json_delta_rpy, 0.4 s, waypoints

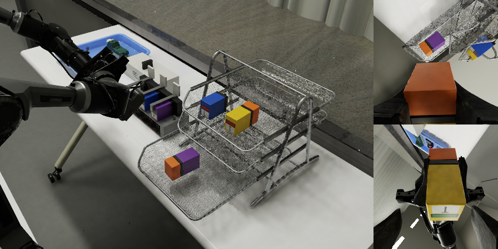R 323 -25 241, 27 91 -31, -81 4 -59, 79. L 349 -7 189, 24 -87 -44, 80 -8 60, 36. Camera 4 -789 704, 49 63 -61, 79 -61 1

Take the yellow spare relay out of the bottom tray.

{"right": {"position": {"x": -17.2, "y": -17.0, "z": 15.3}, "rotation": {"roll": -0.7, "pitch": 0.1, "yaw": 0.4}, "grip": 0.80}, "left": {"position": {"x": 0.2, "y": -1.0, "z": 6.5}, "rotation": {"roll": -0.1, "pitch": -0.6, "yaw": 0.6}, "grip": 0.20}}
